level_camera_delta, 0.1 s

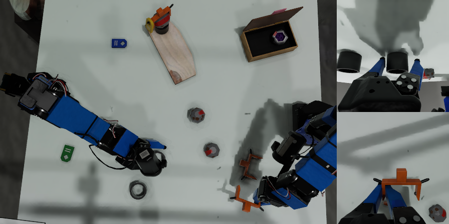R 192 645 -86, -22 93 -30, -93 -11 35, 4. L -36 700 -5, 57 73 -37, 53 2 85, 51. Camera 722, 0 99 16, 100 0 0

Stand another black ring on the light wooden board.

R500500500500500500496 L506503497500500500501
